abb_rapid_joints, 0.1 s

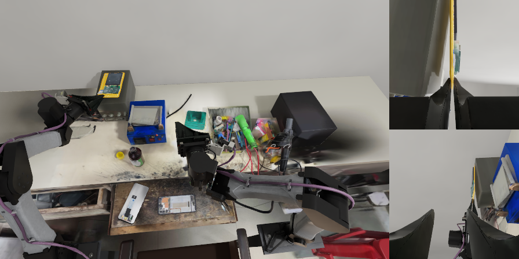R joints 64 103 62 39 60 92, 333 -13 256, 100 7 -1, -2 2 -100, 41. L joints 3 121 73 42 33 -89, 567 311 172, 86 -49 -10, 12 0 99, 3. Camera -19 -11 814, 52 -8 -85, -9 -100 3
T_ROB_R: MoveAbsJ [63.9,103.1,62.4,39.5,60.1,92.3], vmax, fine, tool0;
T_ROB_R: g_MoveTo 41.3;
T_ROB_L: MoveAbsJ [3.4,121.4,72.8,41.7,32.7,-89.1], vmax, fine, tool0;
T_ROB_L: g_MoveTo 3.0;

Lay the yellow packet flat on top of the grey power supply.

T_ROB_R: g_MoveTo 42.2;
T_ROB_L: MoveAbsJ [3.2,122.6,70.7,42.8,32.0,-89.1], vmax, fine, tool0;
T_ROB_L: g_MoveTo 0.0;
